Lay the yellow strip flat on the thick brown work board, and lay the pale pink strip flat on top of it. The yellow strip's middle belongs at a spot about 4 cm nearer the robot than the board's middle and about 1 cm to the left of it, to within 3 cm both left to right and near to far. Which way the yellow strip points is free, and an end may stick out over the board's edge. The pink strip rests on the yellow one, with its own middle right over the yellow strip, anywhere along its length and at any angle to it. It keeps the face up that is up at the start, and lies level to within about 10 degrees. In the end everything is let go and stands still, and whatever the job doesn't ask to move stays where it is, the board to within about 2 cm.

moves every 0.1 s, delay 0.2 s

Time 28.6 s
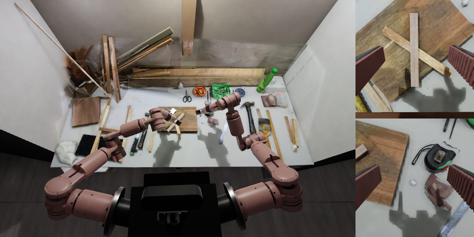C564 R543764392490592538597500525080e586727324 L494767380526591532576501435080e418710325

hold
hold
hold
hold
hold
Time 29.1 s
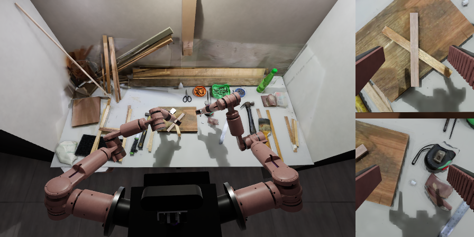C564 R543764392490592538597500525080e586727324 L494767380526591532576501435080e418710325

hold
hold
hold
hold
hold
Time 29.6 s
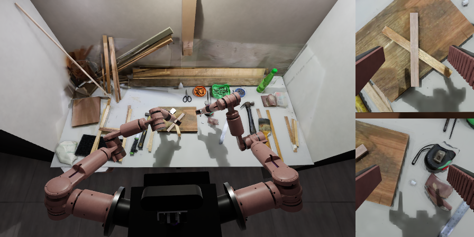C564 R543764392490592538597500525080e586727324 L494767380526591532576501435080e418710325

done
